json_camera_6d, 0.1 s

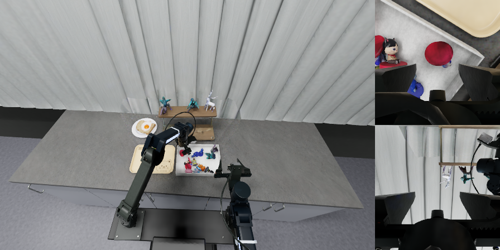R 212 183 768, -1 -73 68, -100 2 0, 84. L -30 173 1053, 1 62 78, -47 -69 55, 64. Camera 987, 0 -63 -77
{"right": {"position": [0.212, 0.183, 0.768], "rotation": [0.014, 0.682, 0.732, -1.000, 0.018, 0.002], "gripper": 0.084}, "left": {"position": [-0.030, 0.173, 1.053], "rotation": [-0.883, 0.372, -0.285, -0.469, -0.689, 0.553], "gripper": 0.064}}

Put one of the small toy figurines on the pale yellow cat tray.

{"right": {"position": [0.212, 0.183, 0.768], "rotation": [0.014, 0.681, 0.732, -1.000, 0.018, 0.002], "gripper": 0.084}, "left": {"position": [-0.031, 0.172, 1.055], "rotation": [-0.882, 0.369, -0.294, -0.472, -0.695, 0.542], "gripper": 0.065}}
